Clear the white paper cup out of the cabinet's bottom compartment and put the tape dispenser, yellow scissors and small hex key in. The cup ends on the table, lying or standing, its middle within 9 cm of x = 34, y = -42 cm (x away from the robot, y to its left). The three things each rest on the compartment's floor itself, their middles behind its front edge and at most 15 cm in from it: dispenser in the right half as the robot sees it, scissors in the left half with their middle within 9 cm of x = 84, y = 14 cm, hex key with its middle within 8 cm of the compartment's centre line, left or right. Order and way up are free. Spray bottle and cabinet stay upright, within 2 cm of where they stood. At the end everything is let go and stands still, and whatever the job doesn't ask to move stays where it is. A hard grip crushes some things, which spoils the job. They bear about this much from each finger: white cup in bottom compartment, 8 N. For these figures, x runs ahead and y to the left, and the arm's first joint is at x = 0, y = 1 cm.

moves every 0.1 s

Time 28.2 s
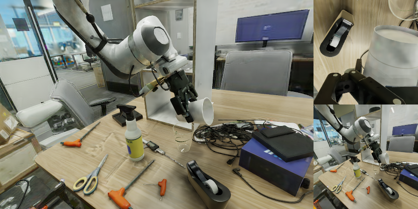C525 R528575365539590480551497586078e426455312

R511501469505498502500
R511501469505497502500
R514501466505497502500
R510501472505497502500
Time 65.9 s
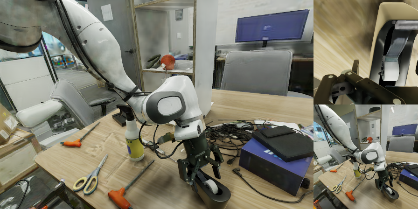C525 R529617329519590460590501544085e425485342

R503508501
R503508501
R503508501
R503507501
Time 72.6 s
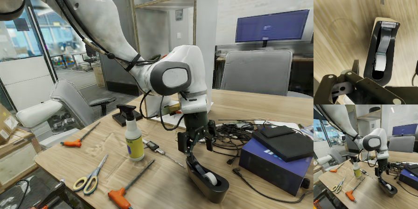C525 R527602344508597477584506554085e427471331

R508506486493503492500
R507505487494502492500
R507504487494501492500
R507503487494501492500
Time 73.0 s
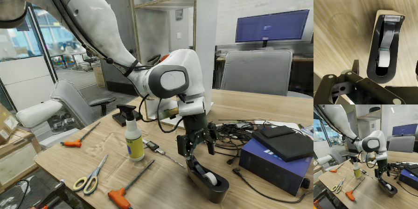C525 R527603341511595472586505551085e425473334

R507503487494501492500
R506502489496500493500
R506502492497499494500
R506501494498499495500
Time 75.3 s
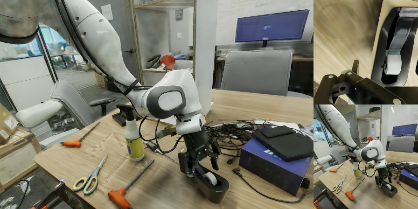C525 R529614334519592466587501550085e427481339

R504515507503501502500
R504514507503500502500
R504515507503500502500
R503515506503500502500
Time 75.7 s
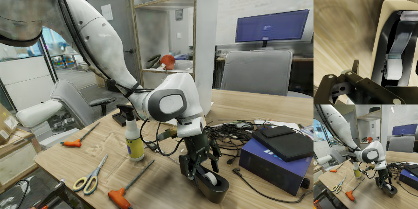C525 R530616334518592466587501549085e428483339

R503514506503500502500
R503512506503500502500
R503510507503500502500
R502508507503500502500
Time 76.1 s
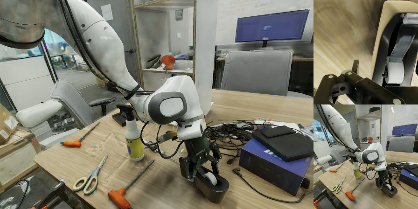C525 R530618334518592466587501549085e428484340

R502507507503500502460
R502507507503500502460
R502507507503500502460
R502506506503500502460
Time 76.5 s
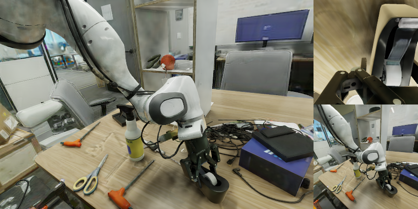C525 R530619335518593467587500549061e429484340

R501504503502500502460
R499504500501500502460
R499504500501500502460
R499504500500499502460
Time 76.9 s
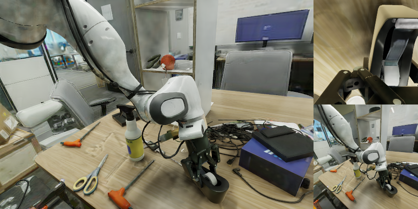C525 R531619336518593468587500549058e430484340

R499504500
R499504500
R499504500
R499504500
R499504500
R499504500
R499504500
R499504500
R499504500
R499504500
R499504500
R499504500
R499494500501499502490
R499484501502498503490
R498473504504493507490
R496463507507489510490
R492451516508483511490
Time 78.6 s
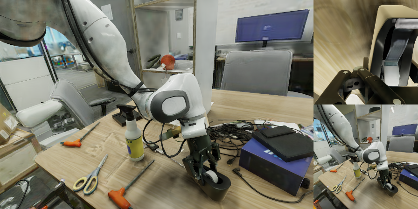C525 R532616337517594471583502556058e430482338

R487444523509479511490
R480442528508476508490
R473444531506474506490
R469448531504473504490
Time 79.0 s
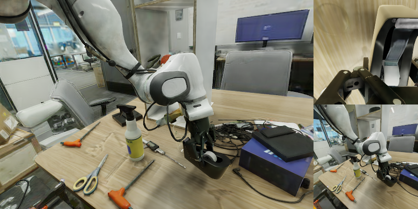C525 R531604347518597481568502573058e429471330

R468451532503472502490
R468452532503471501490
R470452531502471502490
R471452529501471503490
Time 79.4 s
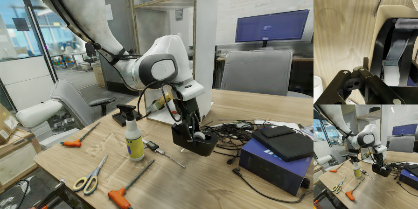C525 R525592359522597488545501589058e424463324

R472451528500471505490
R473453527500471506490
R472454527499472508490
R474458529500472508490
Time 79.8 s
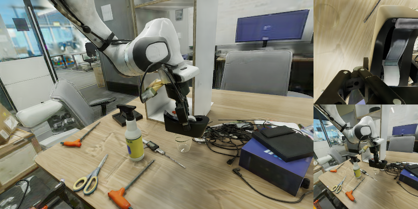C525 R520582369521598494518502598058e422457317

R476461532500472508490
R479468535502472508490
R482474536504472507490
R485482537506473507490
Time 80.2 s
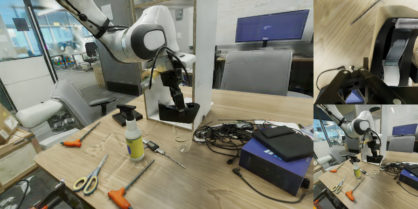C525 R515575380517599502490500600058e423454313

R487487538508473508490
R488492541511474508490
R490496544512475508490
R493501547513476506490
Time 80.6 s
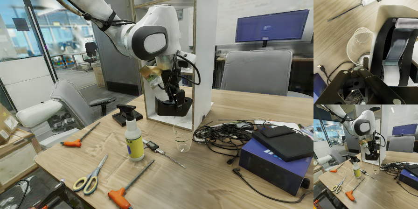C525 R512575390508599514469489594058e427455313

R496506549514477505490
R499506539510483503490
R501509540511485500490
R502511543512486498490
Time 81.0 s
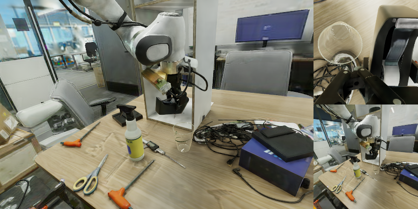C525 R511578401500596527452476585058e431459316

R501510543512487497490
R503513544513490493490
R505516546514492489490
R505513540513495489490
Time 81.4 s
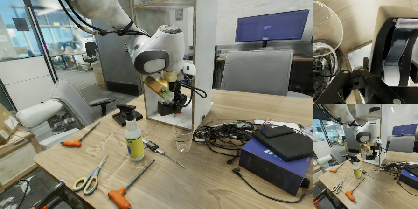C525 R511584414503591541441468574058e436464321

R506515538511498485490
R508515537511501481490
R510516538510503477490e515529520
R510518538508505475490e525538521
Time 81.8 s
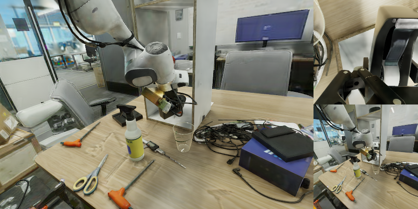C525 R513590423520585550437473572058e439471326

R514521537505505477490
R519524537502506478490
R521520532500504483490
R519515529499502487490e482541534
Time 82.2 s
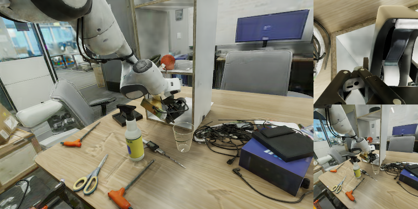C525 R516600429537580548437483576058e443483333

R515508527498500490490
R512501527498498491490
R510501531496495494490
R510505532493494497490
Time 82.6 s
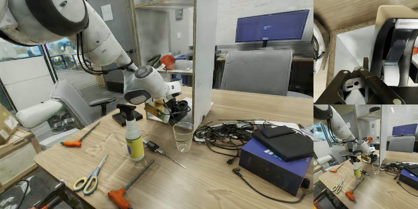C525 R520604432541579545436490576058e437491341

R511508531490492499490
R512508529489491499490
R509505524491492498490
R510504521492493499490
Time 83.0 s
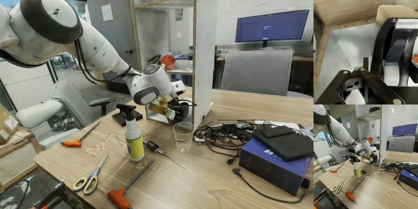C525 R523610438535585540429496571058e429500346

R509502519493494499490
R507498517495495499490
R505496516497496499490
R503497516498498499490
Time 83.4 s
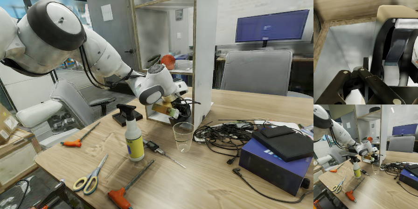C525 R525613440533587537427499568058e430505348

R503497515
R503497513
R502499512
R502501511
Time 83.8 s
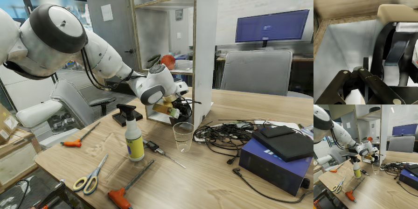C525 R526613441533587537426499568058e431506348

R501500510
R501499510
R500498509
R499498508
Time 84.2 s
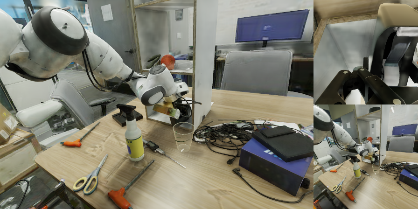C525 R526614442533587537426499568058e431508348

R499497508
R499497508
R499497507
R499497506
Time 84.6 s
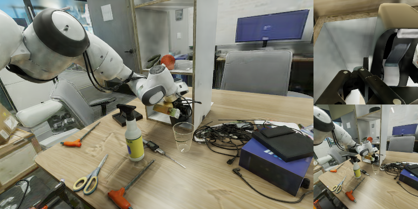C525 R526614443533587537426500567058e431509348

R499496504
R499496501
R500496499
R500497498
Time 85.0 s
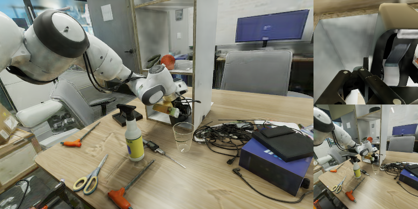C525 R526614444534587537426500567058e431509348

R501498497
R500498497
R500499497
R499499498
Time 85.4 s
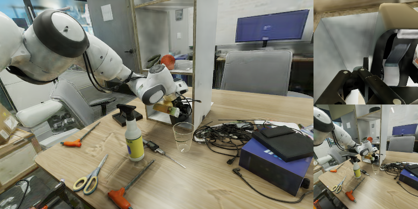C525 R526614444534587537426501567058e431509348

R499499498
R499499498
R499501497
R500503497
R501504497
R501504498
R501503499501499500517
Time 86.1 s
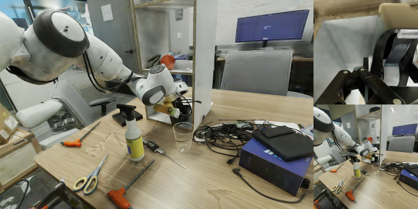C525 R526614443534587536426501567058e431509348

R501502500501499500517
R501502500501499500517
R501503500501499500511
R500504499
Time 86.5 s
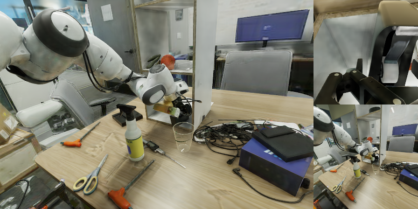C525 R527614443534587536426501568075e431509348

R500505499
R499505500
R499504500
R499503501
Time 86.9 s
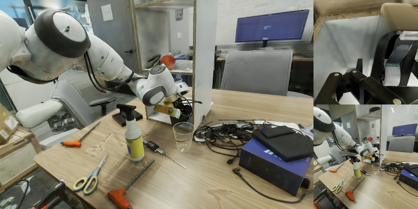C525 R527615443534587537426501567075e432509348

hold
hold
hold
R495491495
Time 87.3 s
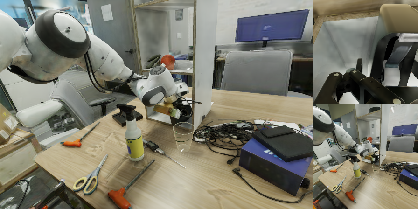C525 R527615443533587537426500567075e432509348

R490483489
R482471480500501501500
R474462472499503502500
R466454466500509507500
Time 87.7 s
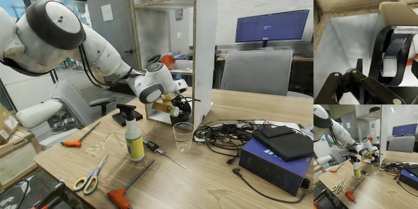C525 R525608441535586538426499568075e429502347

R461450461501515511500
R459451458502521515500
R457455456502524517500
R455462459502525519500
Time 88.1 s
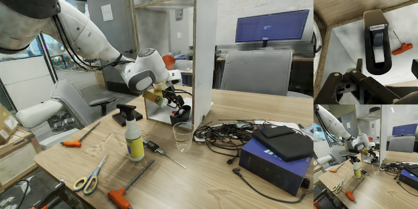C525 R517596436533587537437491577075e421488344

R455468462502526520500
R455475469501526521463
R457480474500526521463
R458488481498525521466
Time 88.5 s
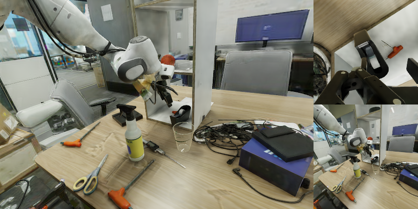C525 R505587430525590534459478589063e412478339

R459494486497525520475
R459503491495524520484
R459509495494524519493e491498498
R459515496492525518500
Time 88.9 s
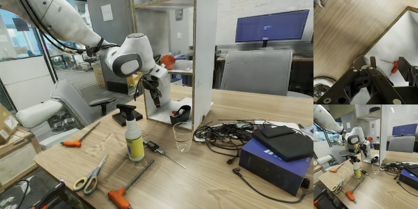C525 R491588430512595529487473595038e407476337

R459517498491526517500
R458518495490526515500
R459521492489527512500
R473516491490521507500
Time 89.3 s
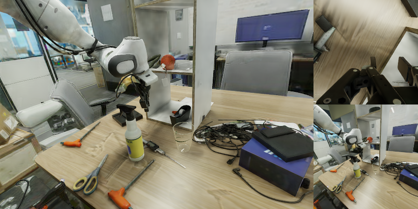C525 R479593430502597523511477597038e405476337

R475516486489521504500
R474515480487523503500
R481511480489519502500
R477510476488521501500
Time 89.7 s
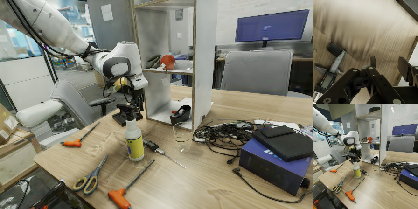C525 R468598428499599515530486594038e399478338

R474511472487523500500
R480508473488520500500
R477508471487521499500e479502496
R475509469486523499500
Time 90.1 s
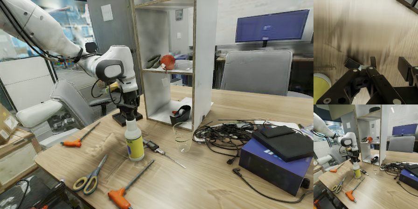C525 R459602423499600507547494588038e394479338

R482506472487519499500
R479506472487521499500
R476507470485524499500
R472508468483527498500
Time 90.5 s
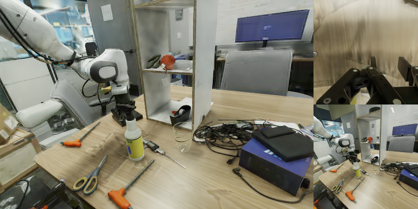C525 R450605418496600498562504578038e389480337

R469509467482528498500
R470509468482528496500
R472509468481528496500
R475507468481528495500
